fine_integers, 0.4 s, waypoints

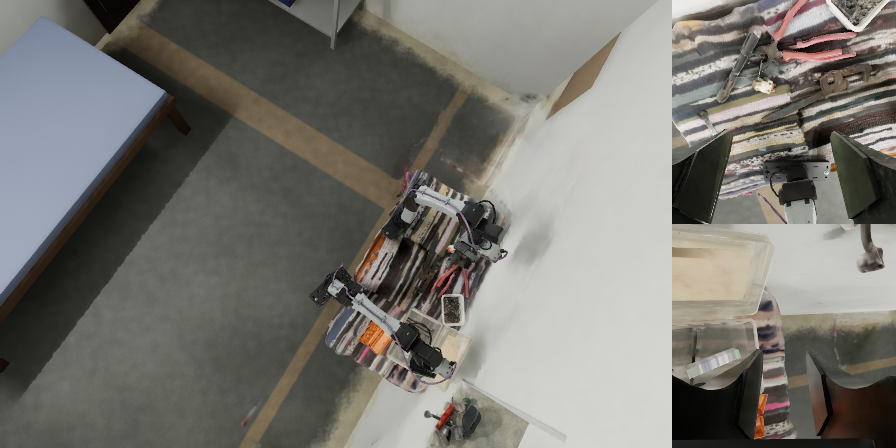R 488 -196 279, 76 -10 -64, 20 -90 38, 38. L 276 274 316, 49 -1 -87, 0 -100 1, 87. Camera 112 -297 1806, -17 16 -97, 68 73 0
48821,-19575,27883,25774,5071,11617,3828,27635,27417,31598,30298,-26,7936,8700

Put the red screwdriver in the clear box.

54006,-21448,31725,20446,13613,10274,3846,27627,27411,31601,30296,-27,7935,8700
